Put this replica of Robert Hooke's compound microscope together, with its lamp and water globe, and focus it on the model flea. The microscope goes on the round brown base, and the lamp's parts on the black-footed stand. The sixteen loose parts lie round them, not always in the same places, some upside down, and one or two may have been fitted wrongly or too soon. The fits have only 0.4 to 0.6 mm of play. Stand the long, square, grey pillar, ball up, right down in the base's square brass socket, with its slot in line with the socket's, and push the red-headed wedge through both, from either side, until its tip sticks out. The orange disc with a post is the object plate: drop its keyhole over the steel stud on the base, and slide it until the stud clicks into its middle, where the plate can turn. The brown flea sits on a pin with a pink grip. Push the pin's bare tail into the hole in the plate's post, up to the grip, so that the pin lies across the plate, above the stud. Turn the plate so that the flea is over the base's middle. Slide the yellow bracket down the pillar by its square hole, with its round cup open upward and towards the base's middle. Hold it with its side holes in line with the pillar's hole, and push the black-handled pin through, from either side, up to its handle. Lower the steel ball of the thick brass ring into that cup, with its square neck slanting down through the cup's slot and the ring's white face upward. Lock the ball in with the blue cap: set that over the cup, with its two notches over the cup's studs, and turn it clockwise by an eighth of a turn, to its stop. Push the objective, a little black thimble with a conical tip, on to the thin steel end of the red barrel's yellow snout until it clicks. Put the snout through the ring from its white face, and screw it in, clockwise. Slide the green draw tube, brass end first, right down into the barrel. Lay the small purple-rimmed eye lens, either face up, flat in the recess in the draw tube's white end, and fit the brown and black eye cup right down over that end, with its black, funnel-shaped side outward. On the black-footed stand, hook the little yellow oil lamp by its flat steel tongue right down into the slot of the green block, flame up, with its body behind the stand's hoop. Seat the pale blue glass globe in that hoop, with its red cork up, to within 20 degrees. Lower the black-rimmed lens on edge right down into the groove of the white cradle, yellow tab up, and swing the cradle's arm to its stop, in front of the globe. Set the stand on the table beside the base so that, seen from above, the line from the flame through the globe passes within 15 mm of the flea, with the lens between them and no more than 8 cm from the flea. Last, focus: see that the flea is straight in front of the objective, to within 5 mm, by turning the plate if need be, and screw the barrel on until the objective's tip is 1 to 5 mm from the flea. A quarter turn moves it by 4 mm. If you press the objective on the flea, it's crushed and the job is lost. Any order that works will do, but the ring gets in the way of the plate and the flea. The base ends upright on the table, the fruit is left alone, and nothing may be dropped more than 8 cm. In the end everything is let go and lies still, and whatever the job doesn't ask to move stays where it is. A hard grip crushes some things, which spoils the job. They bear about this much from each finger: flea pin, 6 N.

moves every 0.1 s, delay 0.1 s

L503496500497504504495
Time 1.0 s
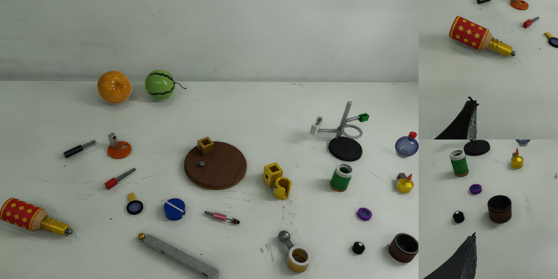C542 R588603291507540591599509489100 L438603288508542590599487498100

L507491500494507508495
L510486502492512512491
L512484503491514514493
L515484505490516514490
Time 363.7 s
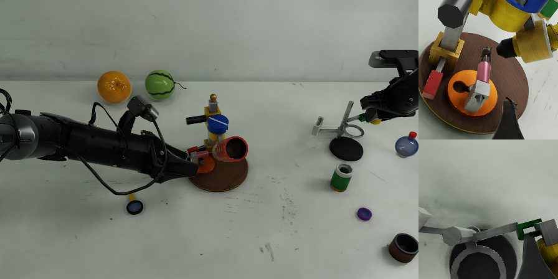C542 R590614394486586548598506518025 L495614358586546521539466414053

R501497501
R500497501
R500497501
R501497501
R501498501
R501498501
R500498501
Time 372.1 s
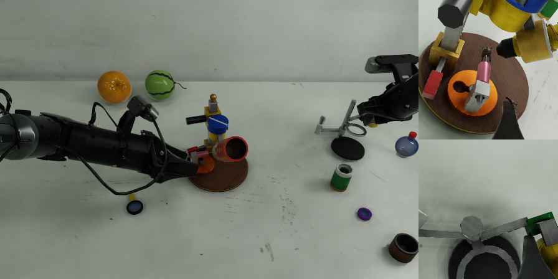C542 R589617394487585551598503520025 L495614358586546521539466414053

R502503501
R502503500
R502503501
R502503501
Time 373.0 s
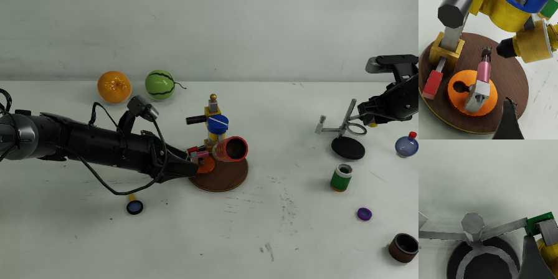C542 R589617395487585552598503520025 L495614358586546521539466414053

R502502500
R501502500
R501502500
R501502500
R501502500
R501502499
R501502499
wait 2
R501500501499498500490
R501497503499495500490
R501499503499495500490
R500500502499495501490
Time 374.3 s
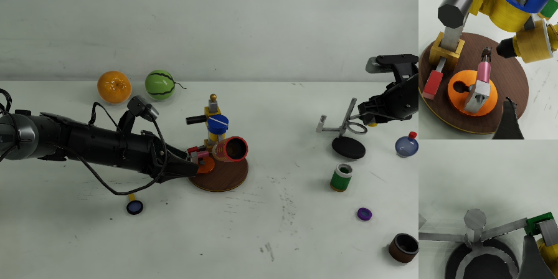C542 R590617395485585551597503522025 L495614358586546521539466414053

R500502500499497501490
R499504498498498500490
R499504497
R498503497
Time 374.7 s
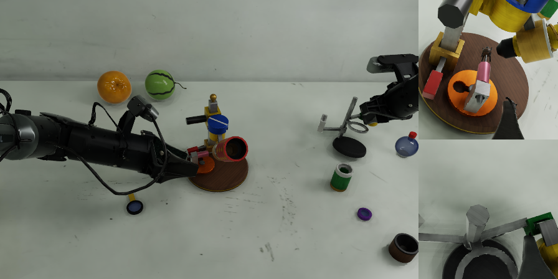C542 R590617396483584551597504524025 L495614358586546521539466414053

R498503497
R498503497
R498503497
R498503497
R498503497
R498503497
R498503497
R498503497
R498503497
R498503497
R498503497
R498501499498497500490
R499499501498496500490
R499497502498494500490
R499495502499494500490
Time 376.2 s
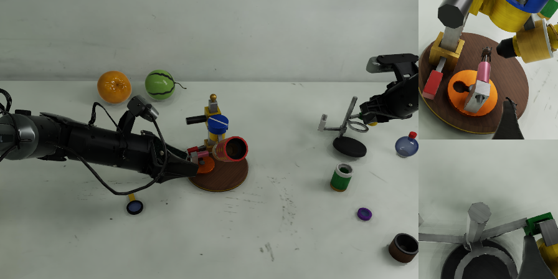C542 R590617397483585550596504526025 L495614358586546521539466414053

R499497501499495500490
R499500500499496500490
R498502498498497500490
R498504496498498500490
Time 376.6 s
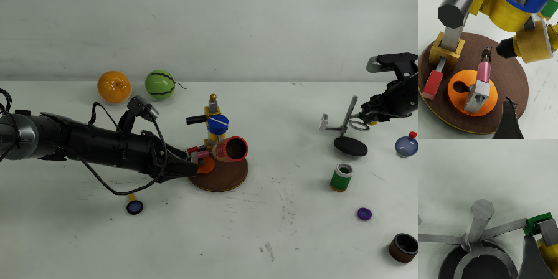C542 R590618397480585549595505530025 L495614358586546521539466414053

R498505495497498500490
R498505495497498500490
R498504495497499500490
R498504495497499500490
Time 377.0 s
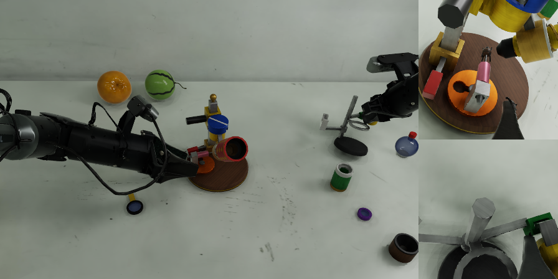C542 R590618397480585549595505531025 L495614358586546521539466414053

R497504495497499500490
R497504495497499500490
R497504495497499500490
R497504495497499500490
R497504495497499500490
R498504495497499500490
R498504495497499500490
R497504495497499500490
R497504495497499500490
R497504495497499500490
R497502495498498500490
R496501495498498499490
R496498496498497498490
R496495497499497498490
R497494496499497498490
R497493496499497497490
R497491497499496496490
R497488497500496496490
R496487497500496496490
R496487497500497497490
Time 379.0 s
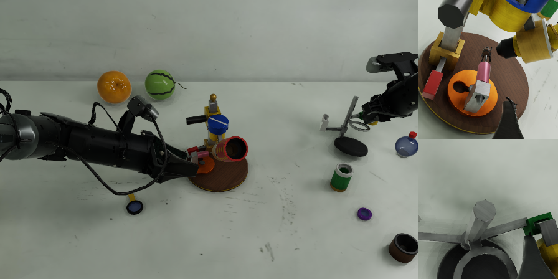C542 R590618397480585548595504532025 L495614358586546521539466414053

R495487496500497497490
R495487496500497497490
R494486495501497498490
R494486495
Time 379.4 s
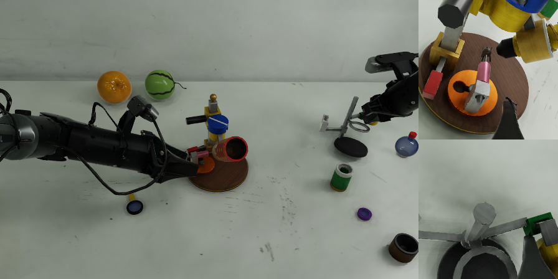C542 R590617397481586548594502533025 L495614358586546521539466414053

R494487495
R494487496
R494487498
R495488499
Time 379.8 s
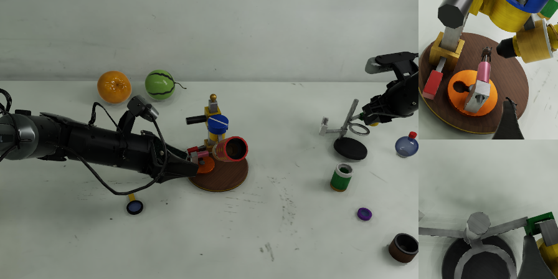C542 R590617395481586547594502534025 L495614358586546521539466414053

R495488500
R495488500
R495488500
R496489500
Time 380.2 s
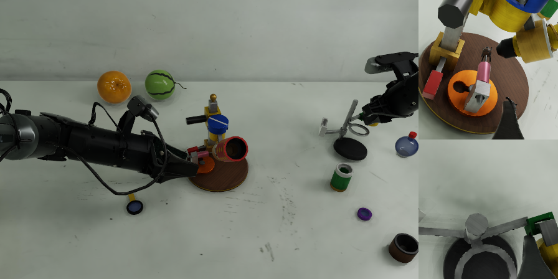C542 R589617395481586547594502535025 L495614358586546521539466414053

R497490500
R498491501
R499491503
R500492504
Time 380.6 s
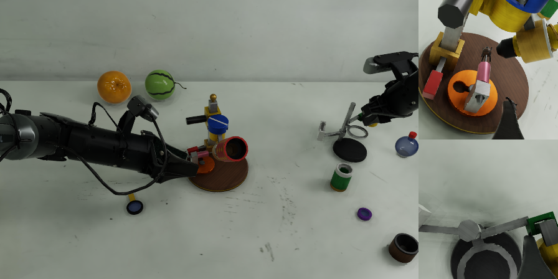C542 R588616394481587546593502536025 L495614358586546521539466414053

R501493504
R502493505
R502494505
R502494504
R501495504
R501495503
R501495503
R501496503
R501496503
R501496503
R501496502
R502496502
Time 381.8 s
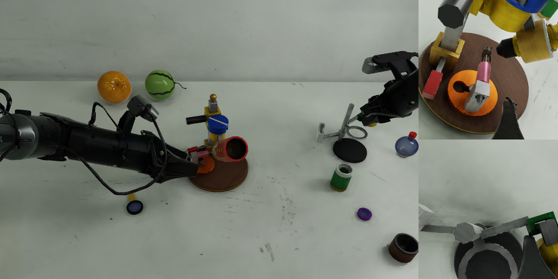C542 R588616394481587545593502537025 L495614358586546521539466414053

R502497502
R502497502
R502497502
R501498501
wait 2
R502501501500500500508
R502502501501499500500
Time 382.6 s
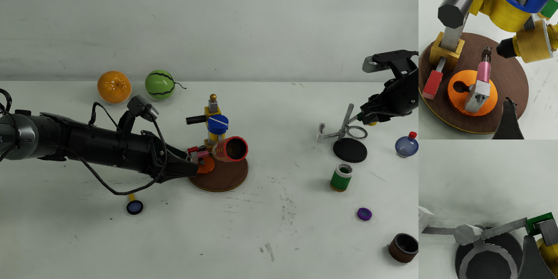C542 R588615394481587546593502537025 L495614358586546521539466414053

R502503501501498500500
R501504501501497500500
R501505501
R501507501500497501500
